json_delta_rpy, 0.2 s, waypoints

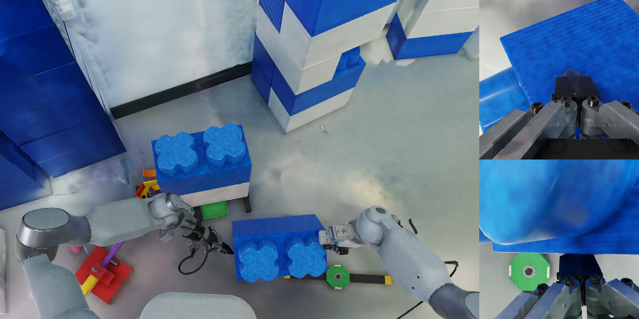R 355 -342 184, 1 23 -97, 99 12 4, 0. L 322 -34 167, -26 -70 -67, 88 11 -46, 0. Camera 52 -42 1570, 40 0 -92, 4 -100 2

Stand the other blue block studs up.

{"right": {"position": {"x": -15.1, "y": 71.5, "z": -1.8}, "rotation": {"roll": 1.0, "pitch": 10.6, "yaw": 2.4}}, "left": {"position": {"x": -27.5, "y": 45.9, "z": 2.6}, "rotation": {"roll": -1.7, "pitch": 10.7, "yaw": 1.6}}}
